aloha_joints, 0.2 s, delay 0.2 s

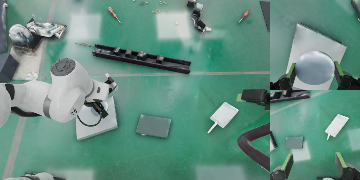R joints 1 -53 -10 -157 7 124 -1, 361 -353 364, 34 20 -92, -6 -97 -24, 90. L joints -20 -4 -6 -158 -15 157 33, 364 156 99, 2 -12 -99, -68 -73 7, 80. Camera 120 -39 851, 43 6 -90, 15 -99 0
[-0.357, -0.075, -0.097, -2.753, -0.261, 2.740, 0.569, 0.88, 0.024, -0.932, -0.173, -2.749, 0.123, 2.157, -0.023, 0.99]

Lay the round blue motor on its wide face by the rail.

[-0.451, -0.093, 0.007, -2.654, -0.927, 2.587, 1.170, 0.43, 0.159, -0.677, -0.316, -2.619, 0.379, 2.066, -0.001, 0.99]
